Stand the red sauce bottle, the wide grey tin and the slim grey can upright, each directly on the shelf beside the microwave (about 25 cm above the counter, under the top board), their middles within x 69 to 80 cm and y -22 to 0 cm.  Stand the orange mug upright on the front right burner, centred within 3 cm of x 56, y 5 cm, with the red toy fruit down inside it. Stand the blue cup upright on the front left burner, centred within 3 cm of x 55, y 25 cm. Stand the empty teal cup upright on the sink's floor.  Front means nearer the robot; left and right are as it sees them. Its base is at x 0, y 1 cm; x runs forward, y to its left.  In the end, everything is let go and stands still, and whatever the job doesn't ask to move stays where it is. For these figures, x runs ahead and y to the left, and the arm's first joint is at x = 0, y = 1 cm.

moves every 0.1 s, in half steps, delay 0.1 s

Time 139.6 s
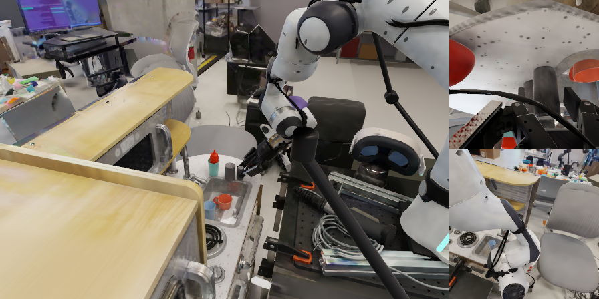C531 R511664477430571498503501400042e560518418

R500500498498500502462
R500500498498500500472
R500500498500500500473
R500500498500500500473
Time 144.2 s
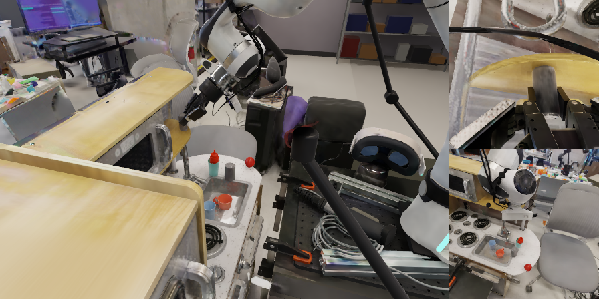C531 R461603464431571485521500402027e560490394

R500498504500500500518
R502500500500500500511
hold
hold
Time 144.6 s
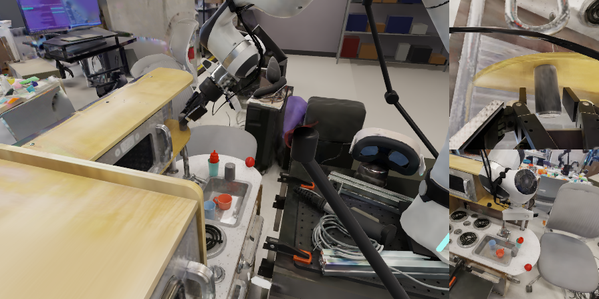C531 R460602465431570486520500402045e560490394

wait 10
R516494500
R530490504
R558480508
R582466515
R594470515500498502522
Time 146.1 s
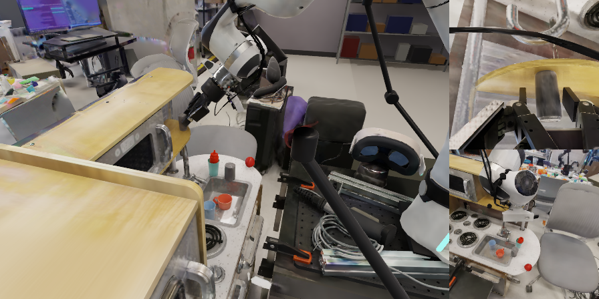C531 R463603466431571487519500402045e561490395

R594476511500496504522
R602516509498494508519
R610554511496492508509
R618590517496494512500
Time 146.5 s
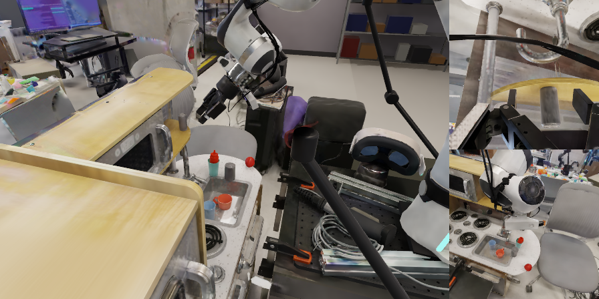C531 R475603471432572489518501402066e565486396

R620614525496496514500
R616630531496498516500
R608638533498498516500
R598638535498498516500
